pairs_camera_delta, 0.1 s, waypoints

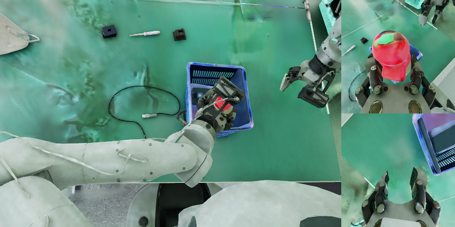R 398 -74 748, -25 53 81, -87 -49 4, 59. L 152 -33 645, 50 -53 68, 78 62 -9, 70. Camera 853, 10 -26 -96

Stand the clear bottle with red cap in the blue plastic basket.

R: position x=+0 y=-1 z=+0 rotation rx=+0.3 ry=-0.2 rz=-0.2 grip=+1 | L: position x=+20 y=+2 z=-1 rotation rx=+0.3 ry=+0.3 rz=+0.1 grip=-40
